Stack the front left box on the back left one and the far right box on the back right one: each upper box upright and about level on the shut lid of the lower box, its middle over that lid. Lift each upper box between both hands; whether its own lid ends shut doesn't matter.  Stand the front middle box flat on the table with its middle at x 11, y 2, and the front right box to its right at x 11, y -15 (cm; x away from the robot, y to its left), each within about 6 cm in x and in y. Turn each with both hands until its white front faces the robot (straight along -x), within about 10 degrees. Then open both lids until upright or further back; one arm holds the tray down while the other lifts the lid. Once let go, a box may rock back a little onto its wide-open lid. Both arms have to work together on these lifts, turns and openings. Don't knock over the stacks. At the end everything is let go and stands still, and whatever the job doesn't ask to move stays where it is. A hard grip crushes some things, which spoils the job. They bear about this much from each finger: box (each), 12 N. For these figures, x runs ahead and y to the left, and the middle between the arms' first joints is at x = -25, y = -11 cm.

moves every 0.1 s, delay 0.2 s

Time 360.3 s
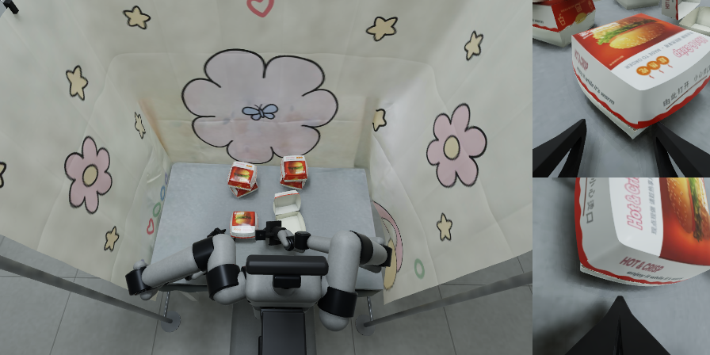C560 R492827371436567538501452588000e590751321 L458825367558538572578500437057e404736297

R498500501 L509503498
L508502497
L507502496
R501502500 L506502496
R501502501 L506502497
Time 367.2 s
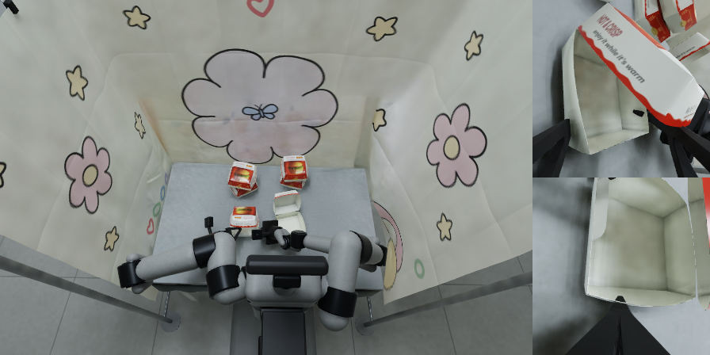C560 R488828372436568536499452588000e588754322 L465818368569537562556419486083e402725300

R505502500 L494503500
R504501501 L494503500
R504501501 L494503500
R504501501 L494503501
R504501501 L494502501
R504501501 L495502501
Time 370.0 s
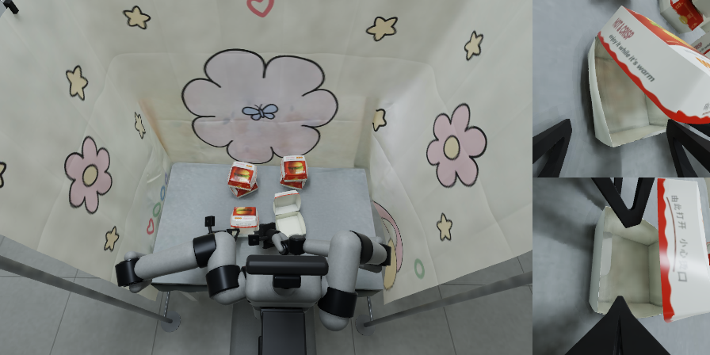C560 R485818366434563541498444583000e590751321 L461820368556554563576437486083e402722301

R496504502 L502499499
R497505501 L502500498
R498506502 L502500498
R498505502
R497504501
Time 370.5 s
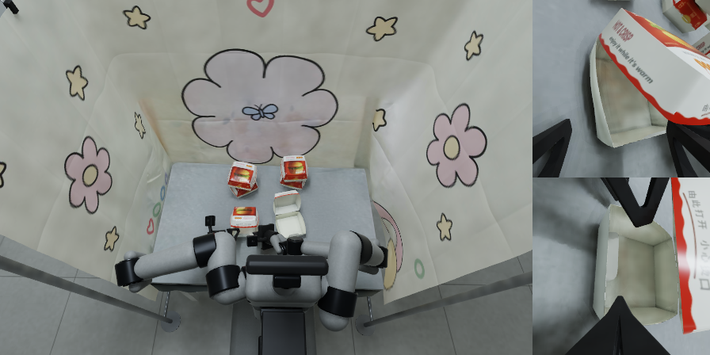C560 R483821366435563542498444583000e588754320 L460820368555555563578439486083e402721301

R498504500
R499503500
R500502500
R500502500
R500502500
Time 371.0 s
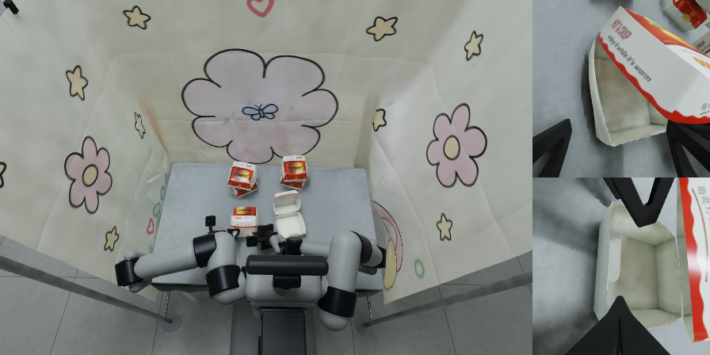C560 R483822366435563542498443582000e587755320 L461820368555555563578439486083e402721301

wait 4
L500496502499500500506
L500491504499500500506
L500483510498500500500
L499479513496499500500
L499475521496498500500
L498475525496498500500
L498476531496499500500
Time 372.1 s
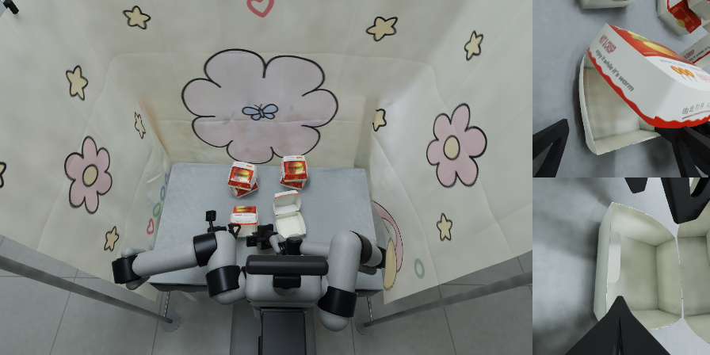C560 R482822366435563542499443582000e587755320 L462813371555558560578439488088e401716302

L497479533496499500500
L498485535496499500500
L498491532497499499500
L498494524
L499497519498499499500
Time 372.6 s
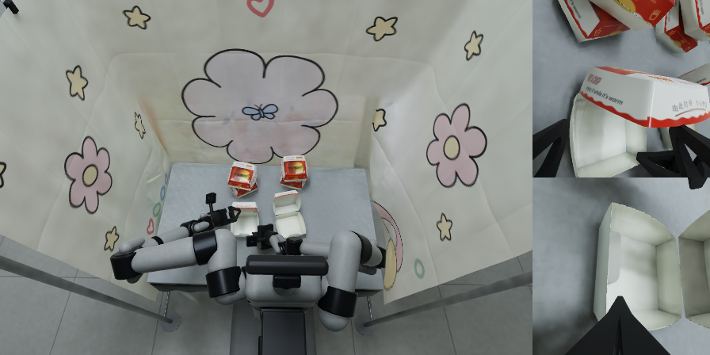C560 R482822366435563542499443582000e587755320 L461804384554563555579438494088e402713305

L499500518497499499500
L498498520
L500498517499499499500
L499499511
L500499509
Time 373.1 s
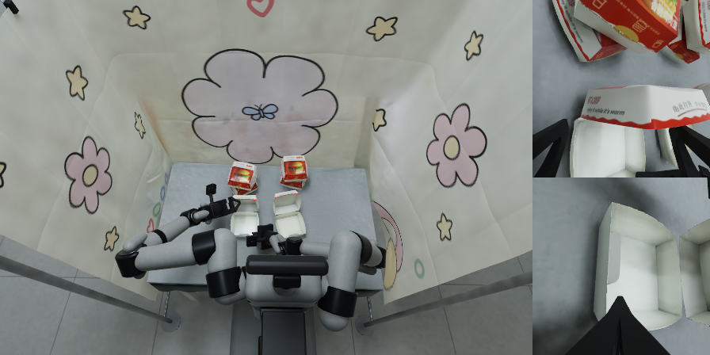C560 R482822366435563542499443582000e587755320 L461803393554565553579438496088e402718308

L499500509499499500500
L498500510
L499499511
L499500510499499499500
L499500509
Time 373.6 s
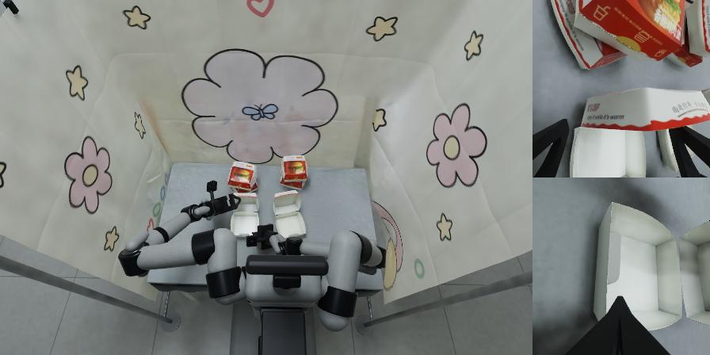C560 R482822366435563542499443582000e587755320 L461804396553566552579439497088e403721310

L499499508
L499498506
L498499504
L498499504
L498499504
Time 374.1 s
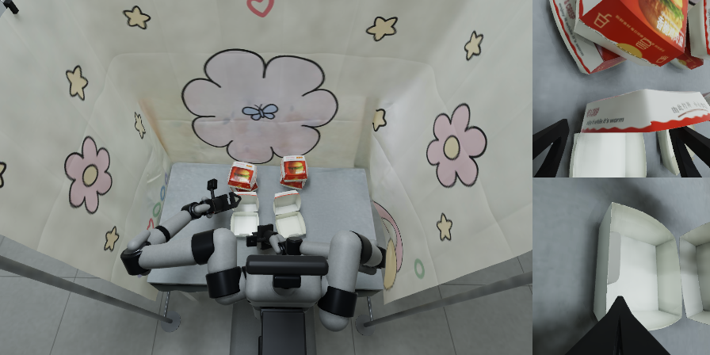C560 R482822366435563542499443582000e587755320 L461804398554567552579439498088e404722311

L498498504
L499499502
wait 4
R502498500 L499500496
R503495500 L498500493
R503489500 L495500488
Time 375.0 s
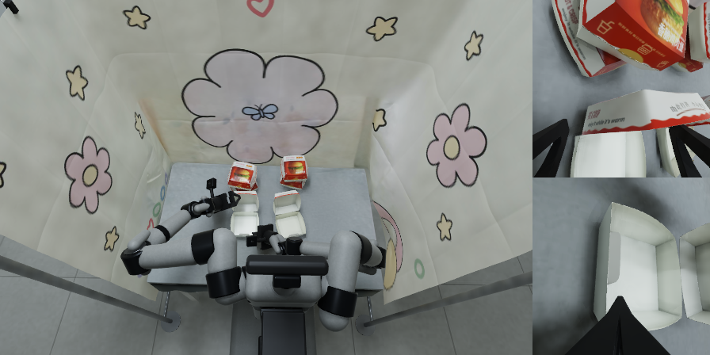C560 R482822366435563542499443582000e587755320 L461804398553567552579438498088e404722311

R504485500 L495498485
R504478501 L493498480
R505476499 L490497478
R510471499499499499500 L489491479499503500500
R515467501498498498500 L489487480499505502500
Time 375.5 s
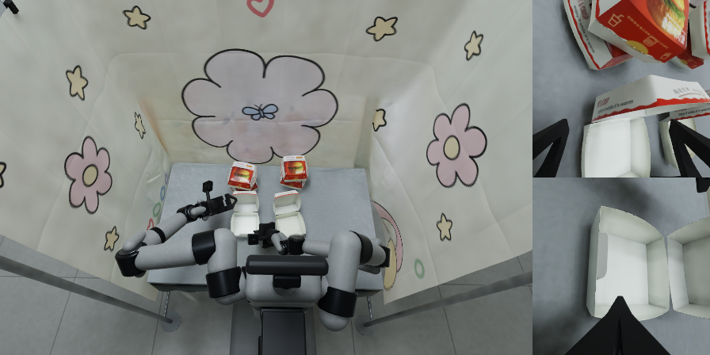C560 R485817367435563543499443582000e590752320 L457802394552567553579439498088e402716308

R515470503499498498500 L492487484500505502500
R521481506498496496500 L508490487501511505487
R527489508496493495500e518472497 L522494487501517507487
R531491512496492494500e518471496 L532495490501519508460
R530492513496493494500 L533496494502518509460
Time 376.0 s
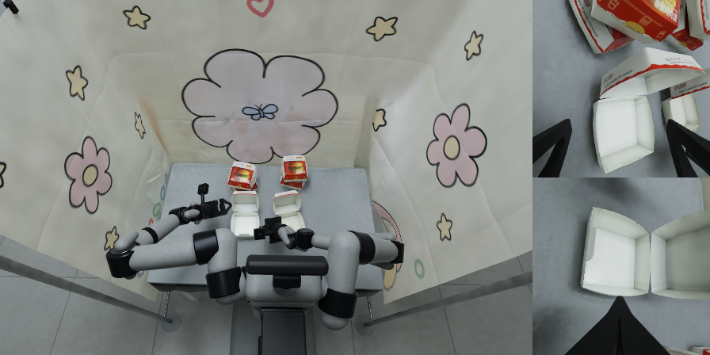C560 R493806367435567536493448585000e598740321 L454798386554570546582443490079e402707305

R530495509495493495500 L537497494502519509460
R532496512496493495500 L538499493502519509460
R537499513496494493500 L538500493503519508474
R537498512496494493500 L538500493503518507492
R523496508498496496500 L526499496502512504500
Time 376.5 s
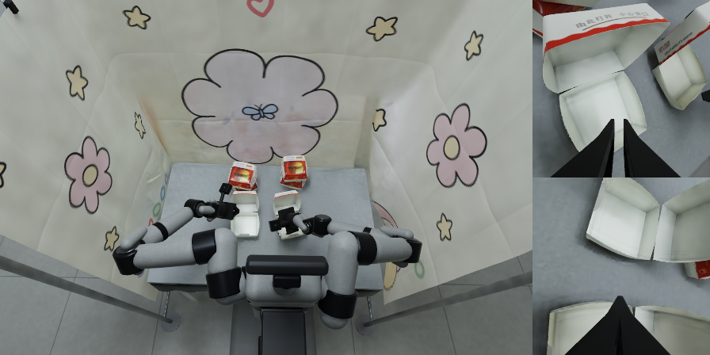C560 R508805372439576522477456587000e604728319 L470798381555579529582456462004e403714309

R525496508498497496500 L526499495502511503500
R528496506496496495500 L527503491502513506500
R531497509497497494500 L531503490502513504500
R532496510498497495500e506492493 L532504490502513504500
R530497506497496495500e506494493 L529505491502513505500
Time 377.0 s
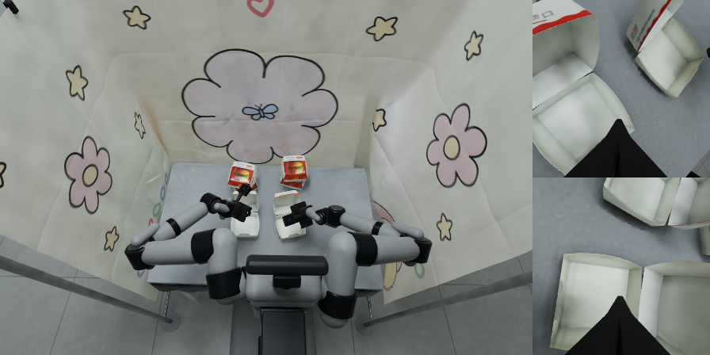C560 R523805376445582512467465588000e607720317 L483799378553583518575465444000e406724315

R530500504496497495500 L528505491502512504500
R518502499497498497500 L518503496502508503500
R514498503499498498500 L512505497502506503500
R512498503499497498500 L511506497502506504500
R515499504498498497500 L512506495501506503500
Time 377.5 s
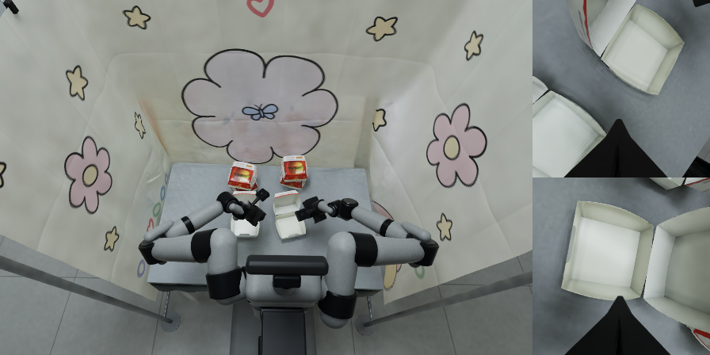C560 R537805379450587506461471587000e609717315 L495801374551585511565470430000e412732321

R512498503 L510504498501505502500e507501509
R508496502500499499500 L508504498501504502500e506499508
R506497502500499499500 L507503499501503502500
R505497502499498499500 L507502498501503501500
R505497503 L504503497501503502500
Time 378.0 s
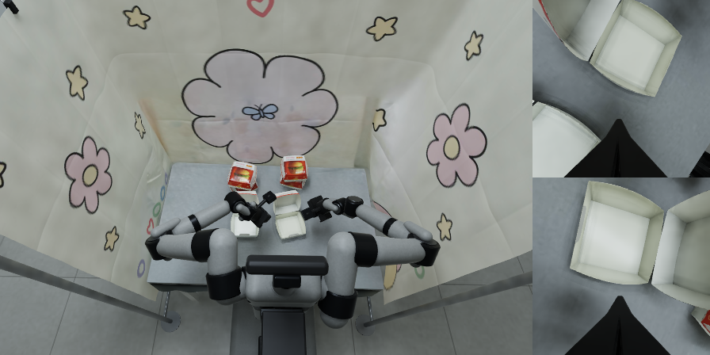C560 R543806380453588503458475587000e609716315 L500803373548587508560474424000e415734325

R504496503500499499500 L503504497500503502500
R503496502 L504503498500503502500
R502496501 L504503498
R501497501 L503502498
R500497501 L500502498
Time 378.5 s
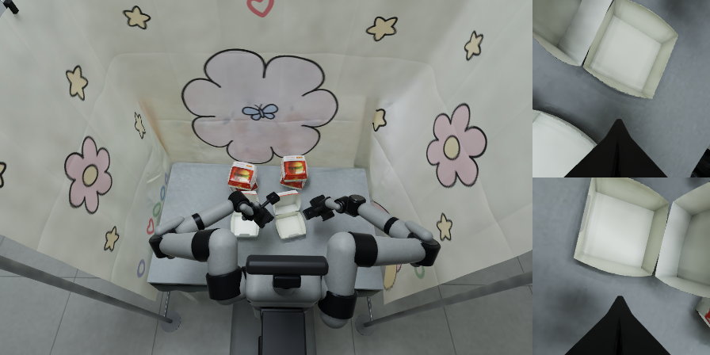C560 R546806380454589502457476587000e609715315 L502803372547588506558475422000e417736327

R499497501 L499502499
R499496501 L499502499
R499496501 L499502499
R499497501 L500502499
R499498500
hold
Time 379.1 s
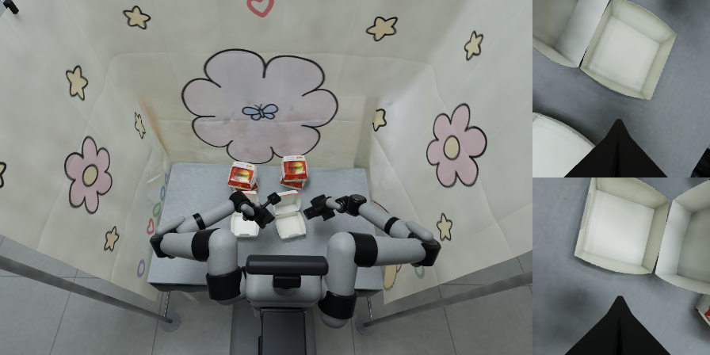C560 R546806381455589502457476587000e609715315 L503804372546588506557475422000e417736327

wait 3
R498511500 L501512500
R497522499499499499500 L503523500
R497534499 L506532497500502500500
R497539498498500500500 L509535496
R497531499 L508528497500502499500
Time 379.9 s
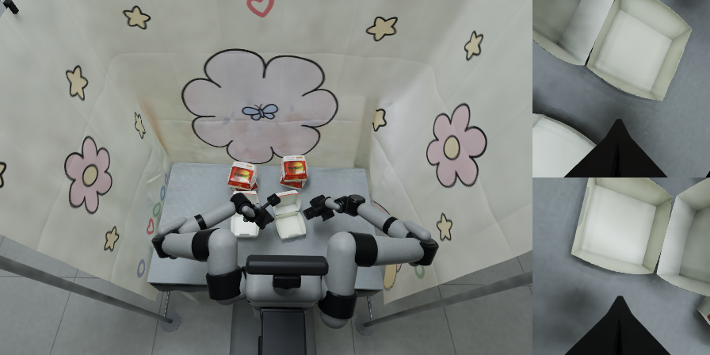C560 R546810381456590501456477587000e609718316 L502810373544590507557478421000e419739327

R496526500498501500500 L508525498500502499500
R496524501497500500500 L509523498500503499500e510518498
R498517502e495519501 L507516498e507514497
R496512498e498514498 L509508497
R492510495 L507505503
